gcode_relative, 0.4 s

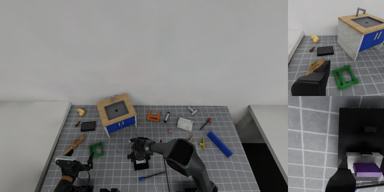R 195 -6 37, -1 -1 -100, 14 -99 1, 56. L 171 283 198, 92 -10 -38, -11 -99 -2, 100. Camera -78 -27 965, 63 1 -78, 1 -100 0

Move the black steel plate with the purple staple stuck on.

T1 G91 G1 X0.2 Y0.4 Z-10.0 A0.0 B0.0 C0.0 S15.6
